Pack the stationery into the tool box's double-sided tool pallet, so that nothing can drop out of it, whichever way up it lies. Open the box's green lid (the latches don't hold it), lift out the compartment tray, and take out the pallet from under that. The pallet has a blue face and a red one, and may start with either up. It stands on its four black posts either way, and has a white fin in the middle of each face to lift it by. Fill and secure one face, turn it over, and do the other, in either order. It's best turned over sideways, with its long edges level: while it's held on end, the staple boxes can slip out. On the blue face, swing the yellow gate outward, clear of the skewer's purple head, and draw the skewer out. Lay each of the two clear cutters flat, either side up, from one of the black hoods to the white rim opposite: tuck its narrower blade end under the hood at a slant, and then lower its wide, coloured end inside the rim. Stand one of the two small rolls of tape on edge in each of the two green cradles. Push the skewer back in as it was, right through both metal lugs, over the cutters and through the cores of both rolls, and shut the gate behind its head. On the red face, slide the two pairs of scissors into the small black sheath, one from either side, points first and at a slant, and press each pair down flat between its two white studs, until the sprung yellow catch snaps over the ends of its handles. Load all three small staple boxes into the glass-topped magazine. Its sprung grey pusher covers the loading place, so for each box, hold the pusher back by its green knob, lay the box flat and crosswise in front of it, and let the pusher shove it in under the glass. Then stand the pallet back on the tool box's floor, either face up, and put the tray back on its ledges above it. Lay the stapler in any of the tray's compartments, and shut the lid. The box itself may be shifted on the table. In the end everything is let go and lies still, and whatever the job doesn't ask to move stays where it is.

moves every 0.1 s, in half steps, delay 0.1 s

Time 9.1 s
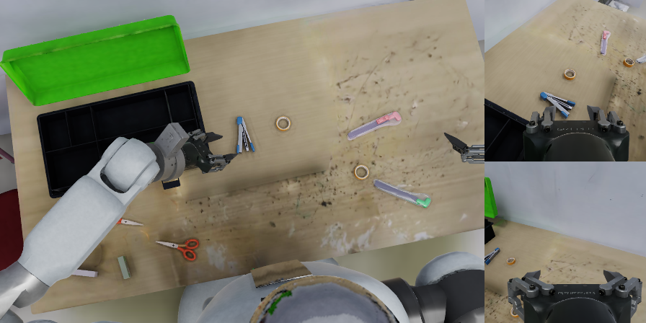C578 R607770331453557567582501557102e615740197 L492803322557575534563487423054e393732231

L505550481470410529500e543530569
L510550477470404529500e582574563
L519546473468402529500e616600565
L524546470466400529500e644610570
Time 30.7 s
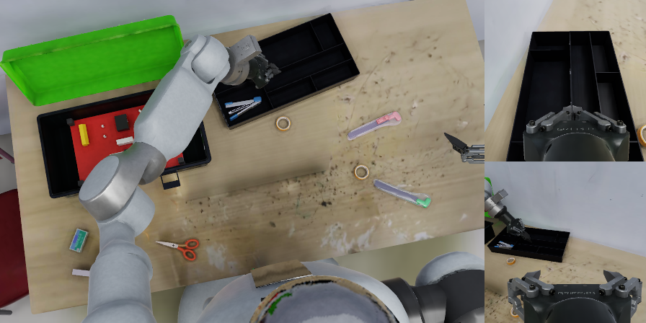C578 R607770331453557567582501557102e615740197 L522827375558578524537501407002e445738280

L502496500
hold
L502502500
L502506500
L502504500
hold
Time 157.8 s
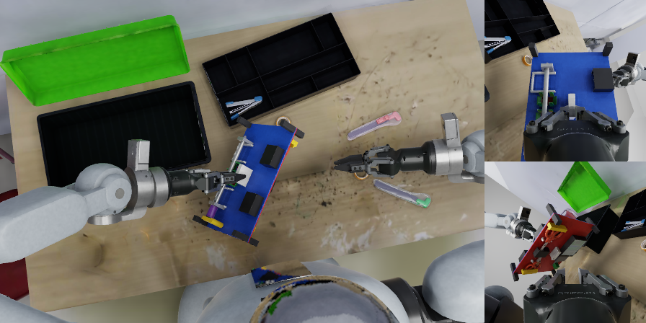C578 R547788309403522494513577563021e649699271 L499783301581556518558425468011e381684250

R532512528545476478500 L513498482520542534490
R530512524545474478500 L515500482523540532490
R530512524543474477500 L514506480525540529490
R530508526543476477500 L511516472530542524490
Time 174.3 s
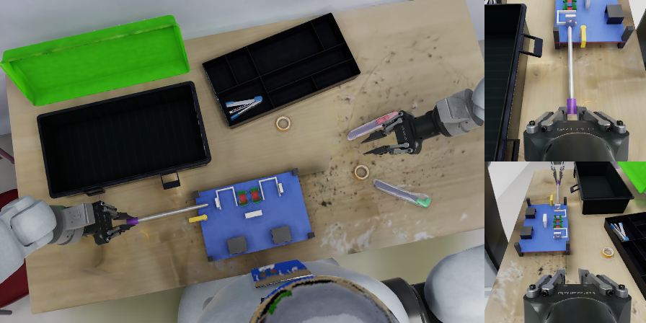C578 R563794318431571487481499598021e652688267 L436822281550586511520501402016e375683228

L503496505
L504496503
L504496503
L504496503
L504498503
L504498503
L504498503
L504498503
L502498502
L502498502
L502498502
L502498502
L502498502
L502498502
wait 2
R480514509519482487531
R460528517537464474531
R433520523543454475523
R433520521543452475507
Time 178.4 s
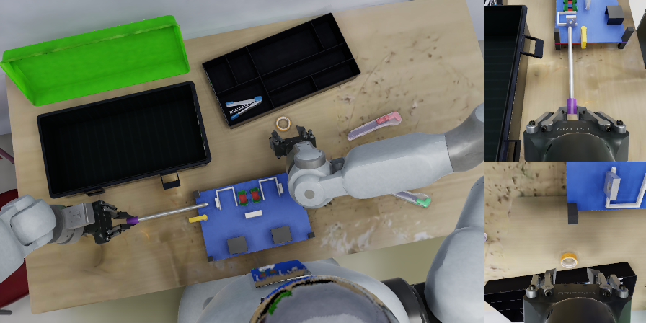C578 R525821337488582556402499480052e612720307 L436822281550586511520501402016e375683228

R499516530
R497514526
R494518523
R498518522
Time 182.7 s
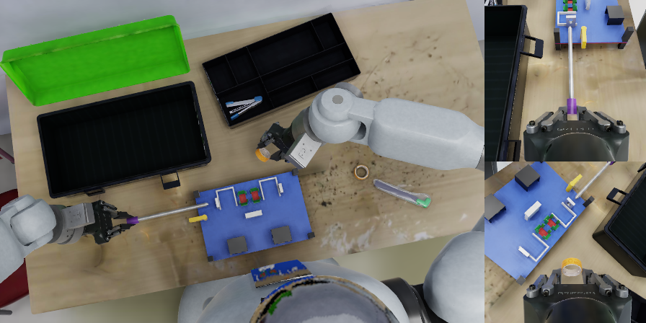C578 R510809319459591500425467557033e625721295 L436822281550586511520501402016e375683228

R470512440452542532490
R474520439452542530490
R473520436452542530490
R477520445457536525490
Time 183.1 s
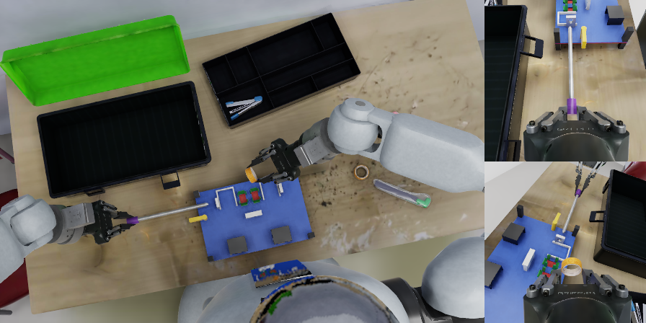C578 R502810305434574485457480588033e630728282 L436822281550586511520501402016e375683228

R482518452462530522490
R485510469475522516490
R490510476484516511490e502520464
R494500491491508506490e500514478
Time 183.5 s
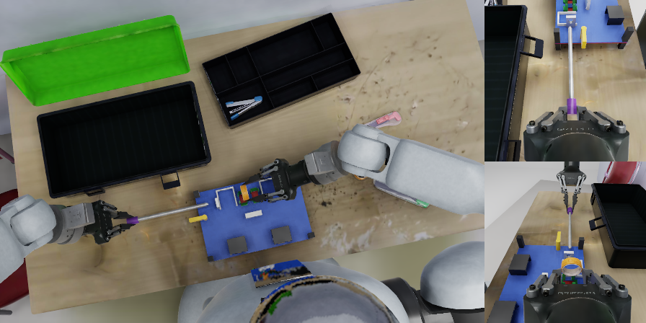C578 R498813296422560483477497597033e632732273 L436822281550586511520501402016e375683228

hold
R497496506
R498498502
hold
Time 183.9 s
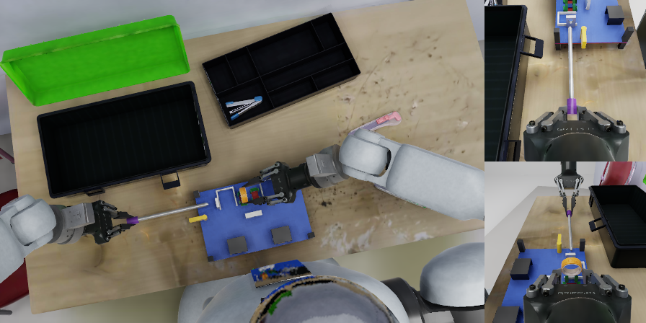C578 R498813295420558483479500598033e632734271 L436822281550586511520501402016e375683228

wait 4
R498504502
R500508502
R500512500500498500490
R500514498
R500514498
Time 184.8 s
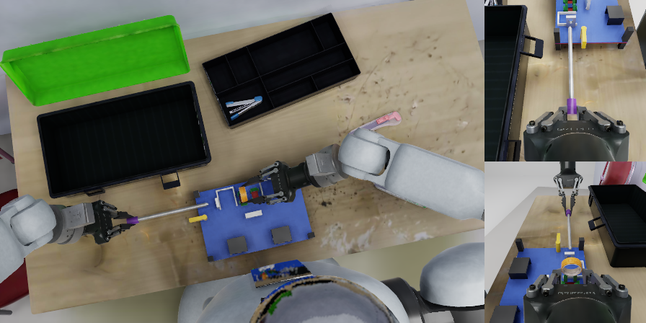C578 R498814295420558483479500598033e631735271 L436822281550586511520501402016e375683228

R502512498
R502512498
R500514498
R500514498500498500490
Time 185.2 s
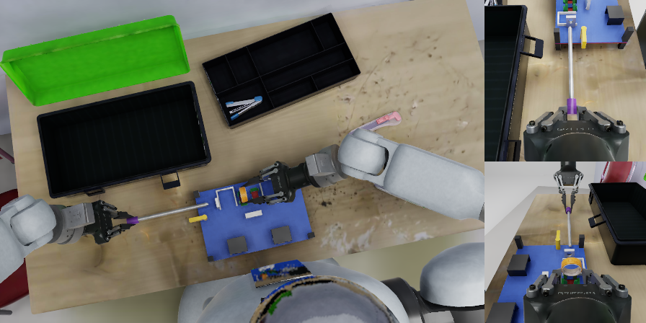C578 R498816296420558483479500598033e630735271 L436822281550586511520501402016e375683228

R501514496
R500514498
R500514498
R500512498
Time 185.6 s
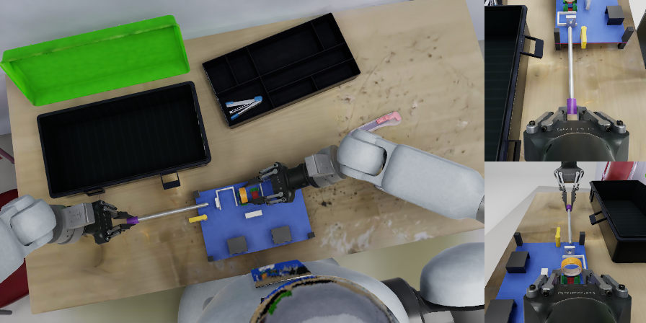C578 R498818296420558482478500598033e629736271 L436822281550586511520501402016e375683228

R501512496
R501514496
R503516496
R502512498
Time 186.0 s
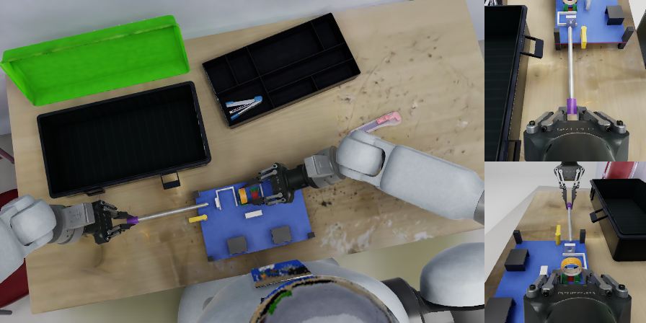C578 R497820295420558482478500598033e628737271 L436822281550586511520501402016e375683228

R502512498
R502514498
R502516498
R502514498
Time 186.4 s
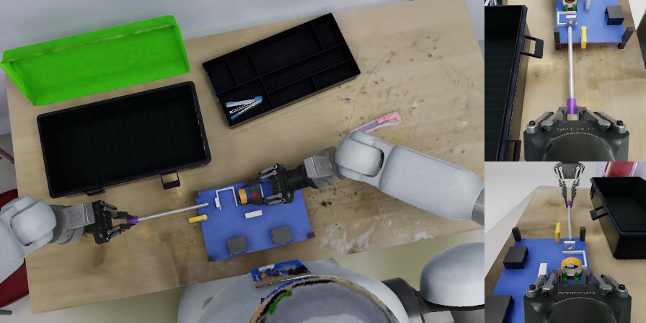C578 R497822296420558482478500598033e628738271 L436822281550586511520501402016e375683228

R502508498
R502504498
R502504498
R502504498
R502504498
R502504498
R502504498
R502502498
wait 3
R500500498500500500514
R500500498500500500512
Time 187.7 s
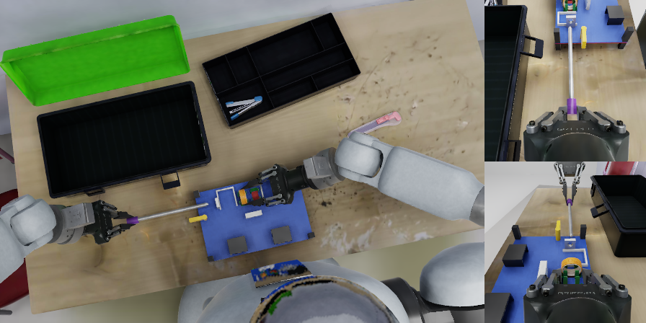C578 R498823295420558482478500598033e627738271 L436822281550586511520501402016e375683228

R500500498500500500510
hold
R500454500
R500408500
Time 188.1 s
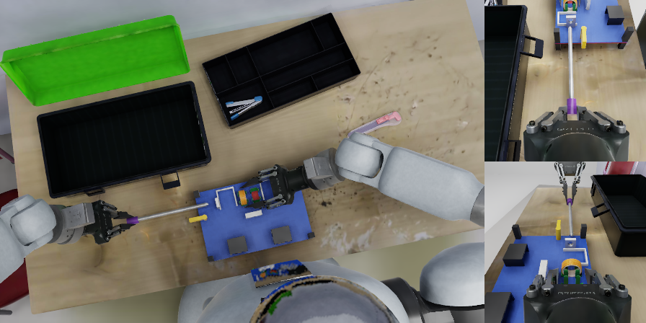C578 R498823295421558482478500598044e628737271 L436822281550586511520501402016e375683228

R513400506511490494500
R530418512521480487500
R552458515532468479500
R568492516539458473500e512468523
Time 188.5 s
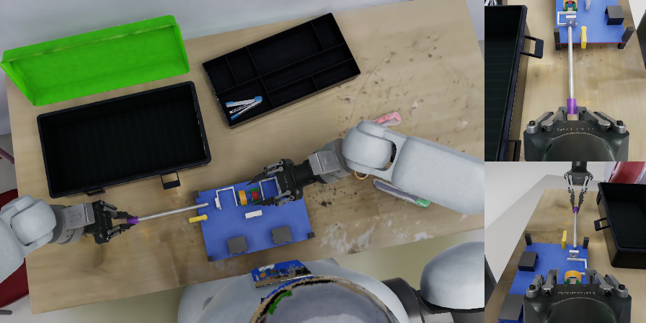C578 R502809295426564480471496596044e634730273 L436822282550586511520501402016e375683228

R575508513541458467500e509474520
R570506517542462467500
R569504512545464465500
R568506508545466465500
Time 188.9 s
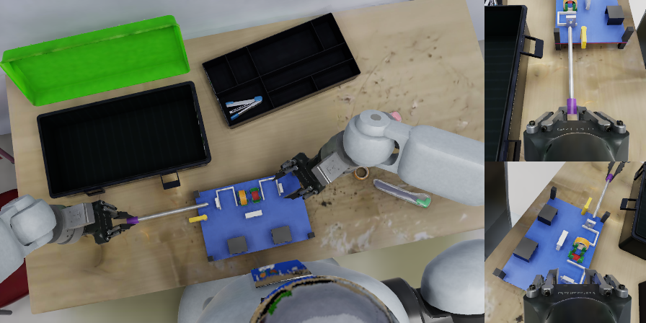C578 R521812299453587487439479577044e636723277 L436822282550586511520501402016e375683228

R564506505545466465500
R564508503545466463500
R567508502543464465500
R569508500541462467500e503498494
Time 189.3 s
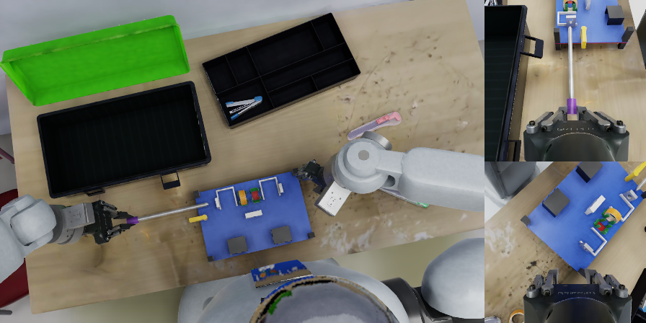C578 R535814302476597507420476555044e637720280 L436822282550586511520501402016e375683228

R575510503539462464500e504502489
R574514495537462464500
R582520496537456472500
R590524496534452478500
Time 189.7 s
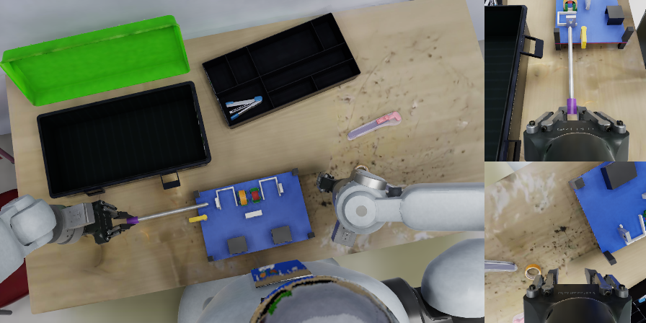C578 R551816307495592538403487519044e639718278 L436822282550586511520501402016e375683228

R594526495527456483500
R584526495523458486500
R567520498516470489500
R550518495508482491500
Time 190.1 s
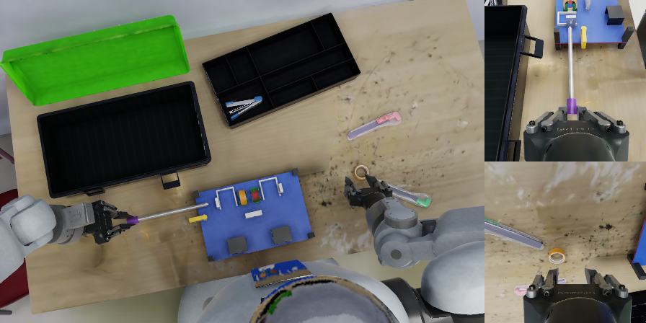C578 R567820308489583555401497486044e647707270 L436822282550586511520501402016e375683228

R522508500505492497500
R512504500
hold
hold
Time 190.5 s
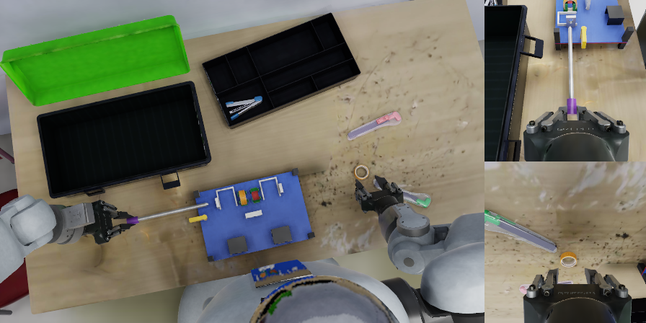C578 R571821308488581557402500480044e649704268 L436822282550586511520501402016e375683228

hold
R499512518500500500509
R498524534500500500509
R498516534502500500506
R499514528
R498520524
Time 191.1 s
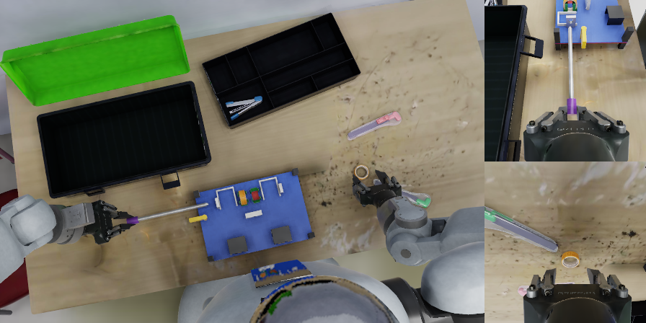C578 R571825311488581557402500480052e648706269 L436822282550586511520501402016e375683228

R497518526
R497516518
R498516510
R497514506
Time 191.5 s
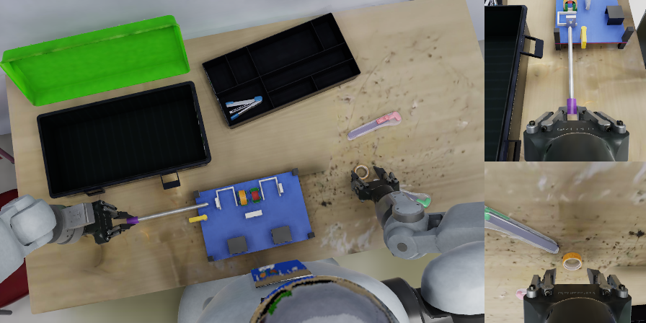C578 R571828315488581557402500480052e647708271 L436822282550586511520501402016e375683228

R499508504
R498508500
R498512500
R498514500
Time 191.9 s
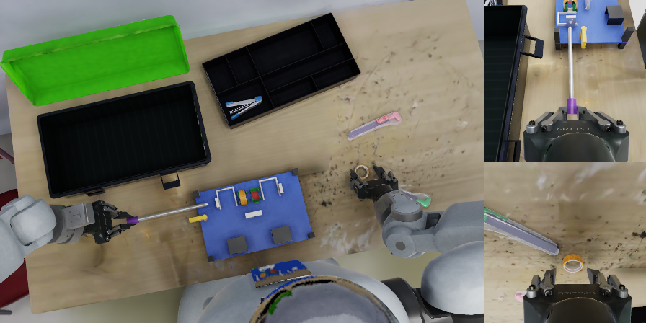C578 R571830315488581557402500480052e646709271 L436822282550586511520501402016e375683228

R498514500
R498510500
R498504498
hold
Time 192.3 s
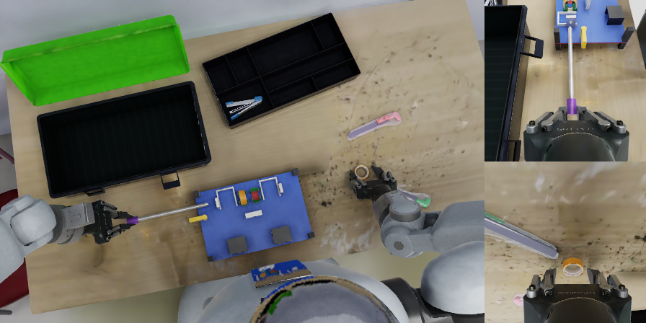C578 R571832316488581557402500480052e645710272 L436822282550586511520501402016e375683228

hold
hold
R498502498498500500460
R498502498498500500460
R498500502500500500460
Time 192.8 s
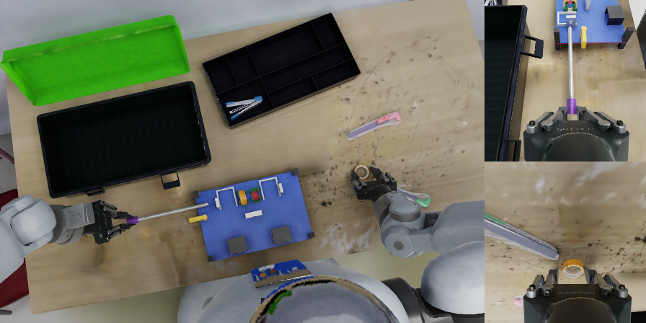C578 R571833315488582557402500480038e645710272 L436822282550586511520501402016e375683228

R498498502500500500468
R498498502500500500468
R498498502500500500468
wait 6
R492456501500502502490
R486412498497504504490
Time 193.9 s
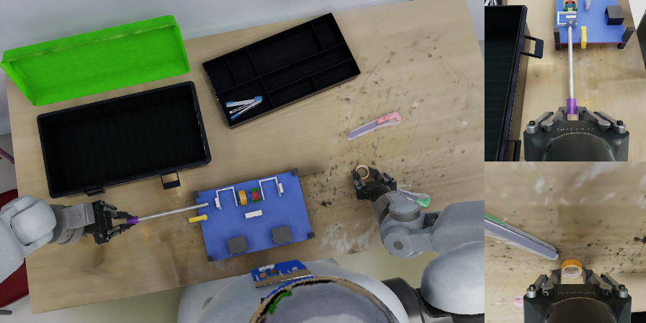C578 R571831315489582556402500480033e646710272 L436822282550586511520501402016e375683228

R462416495479520517490
R443444488460534529490
R425452499458538533490
R427456499458538531490
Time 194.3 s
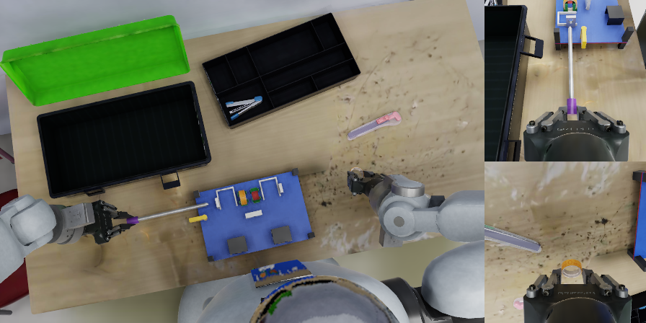C578 R563820310486591539401485500033e648703271 L436822282550586511520501402016e375683228

R423458498458538533490
R425460499458538533490
R431464502458540529490e493520505
R431468500458540529490e491526503
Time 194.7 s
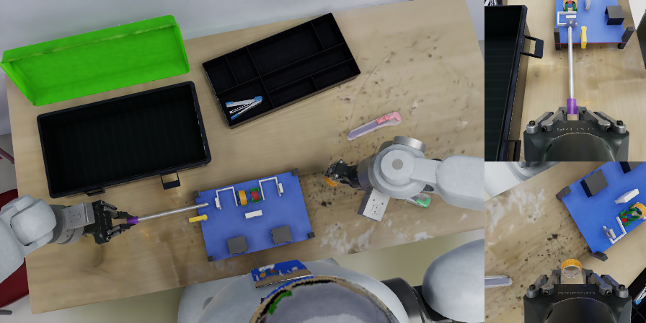C578 R548812306472595513412469535033e647703274 L436822282550586511520501402016e375683228

R428484491456540531490
R427496489454540530490
R425508489452540530490
R423518488454540528490
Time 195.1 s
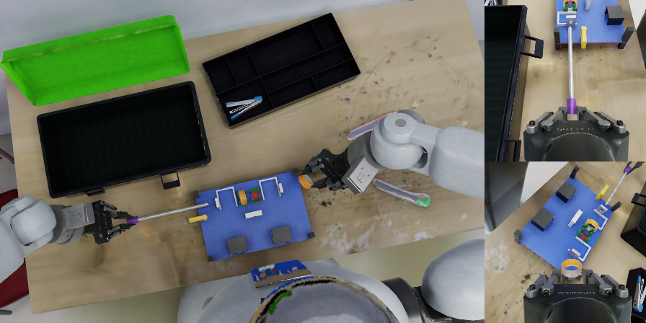C578 R531807302451587492434469569033e644710275 L436822282550586511520501402016e375683228

R421524486454542528490
R420526480452542530490
R432524482457536525490e473566479
R444524486462530520490e474564475
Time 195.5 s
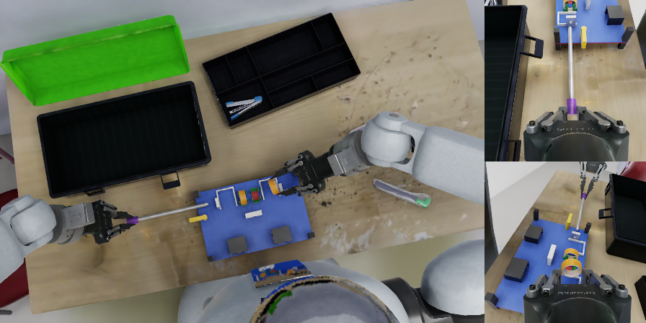C578 R513810299430569483463485592033e639720275 L436822282550586511520501402016e375683228

R457516490473522515490
R475516493482516509490
R490510498491508504490
R498506500
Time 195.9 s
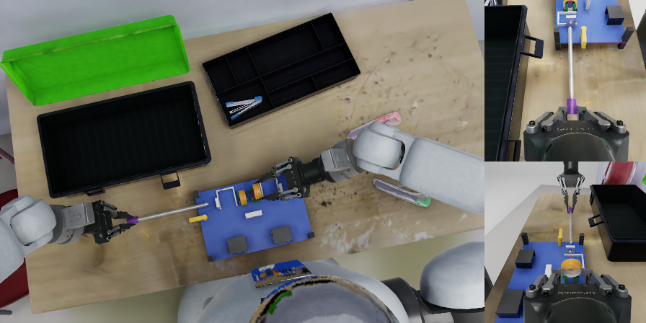C578 R505812297421558482477499597033e636728272 L436822282550586511520501402016e375683228

R504504501
R502502498
R502504498
R502504498
R502504498
R502504498
R502504498
hold
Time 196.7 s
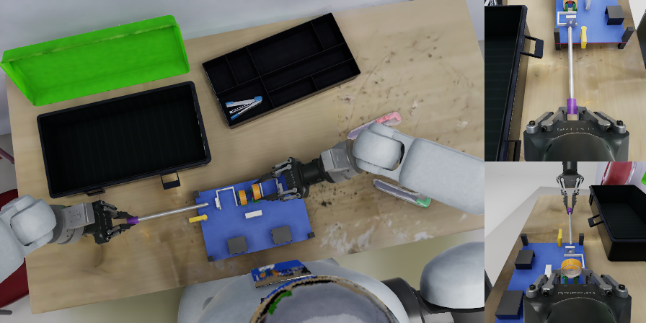C578 R505812297420558482477499597033e635729272 L436822282550586511520501402016e375683228

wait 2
R502504502
R502510502
R500512500
R500514498
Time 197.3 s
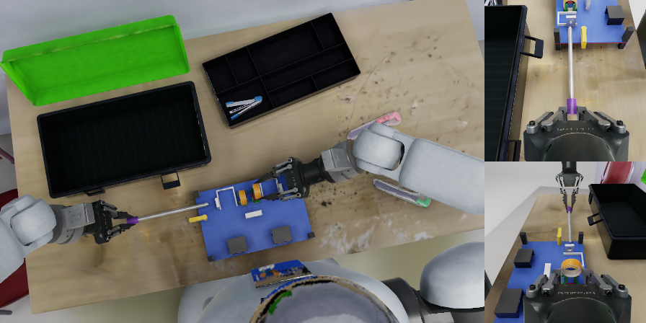C578 R505813297420558482478500597033e635729272 L436822282550586511520501402016e375683228

R500510498
R501510496
R501512496
R501514496
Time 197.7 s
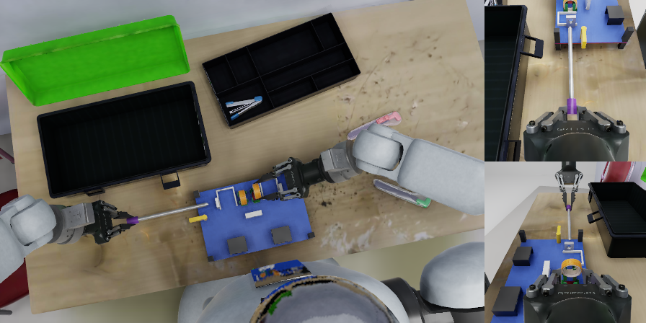C578 R505815297420558482478499598033e634730272 L436822282550586511520501402016e375683228

R502514498
R500514498
R501514496
R501514496
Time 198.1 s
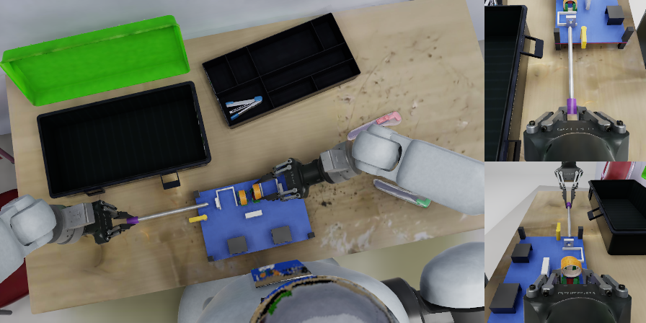C578 R505817298420558482478499598033e634731272 L436822282550586511520501402016e375683228

R501514496
R501514496
R503516496
R504516499
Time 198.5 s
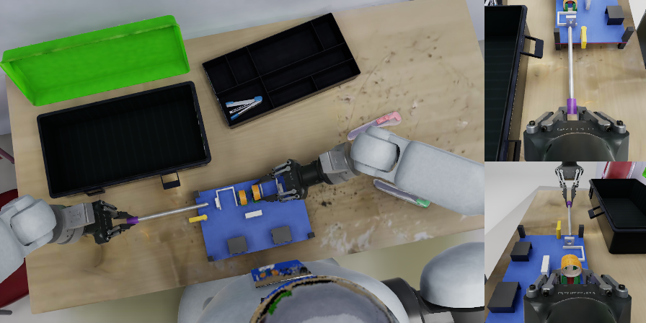C578 R505819297420557482478499597033e633732272 L436822282550586511520501402016e375683228

R504518499
R504518499
R505518497
R505516497
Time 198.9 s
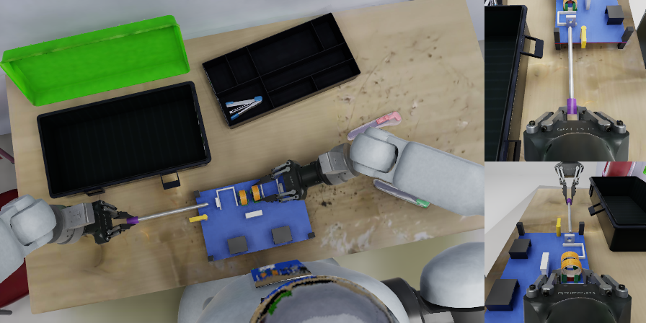C578 R505821297420557482478499597033e632733272 L436822282550586511520501402016e375683228

R505516497
R502512498
R502508498
R502504498
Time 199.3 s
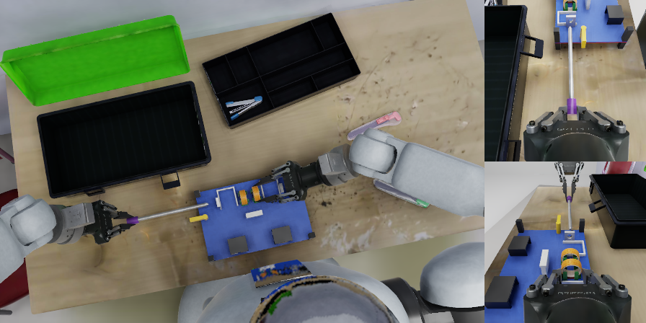C578 R505823297420557482478499597033e631734272 L436822282550586511520501402016e375683228

R503504496
R503504496
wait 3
R502500498500500500514
R502500500500500500512
R502500500500500500510
hold
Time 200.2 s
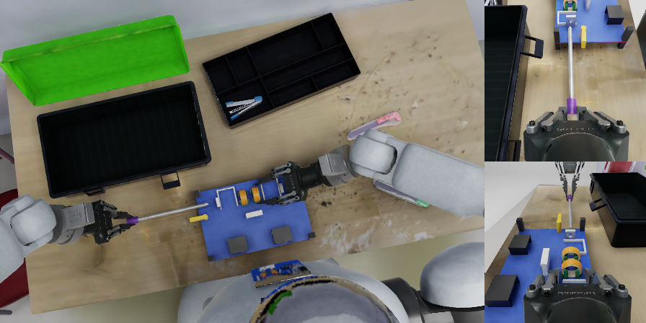C578 R505824297420558482478500597041e631734272 L436822282550586511520501402016e375683228

R506458503
R513418508500500498500
R543430532506498489500
R570464551509496481500
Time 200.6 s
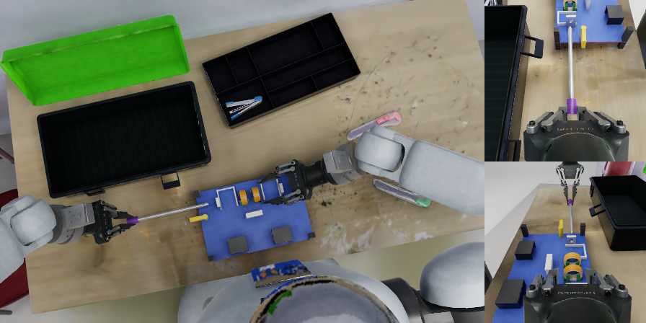C578 R509816297422560482478501597044e635729272 L436822282550586511520501402016e375683228

R589492561508496477500
R590496563508496477500e518470499
R592496563508496477500e517474497
R592496563508498479500
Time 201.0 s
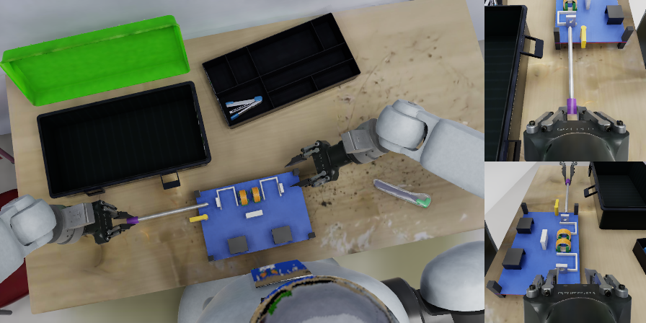C578 R524814306432571482474500597044e640721273 L436822282550586511520501402016e375683228

R592498563508498479500
R592496565508498477500
R592494563508498477500
R592494563508498477500
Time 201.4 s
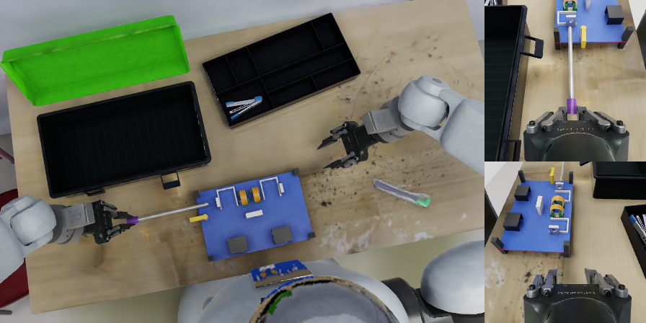C578 R543815317445582483471500596044e643715273 L436822282550586511520501402016e375683228

R592498563510498477500
R590498563510498479500e502494500
R591506557508498479500e500502500
R589512559508498479500
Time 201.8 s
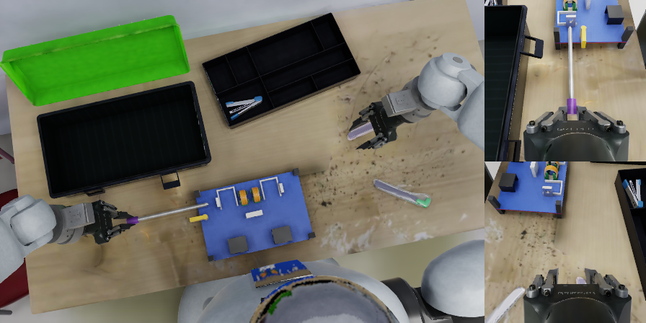C578 R565815329461592488469499595044e644712274 L436822282550586511520501402016e375683228

R576514550505498481500
R567510548507500485500
R545508532504500489500
R531504522503498492500
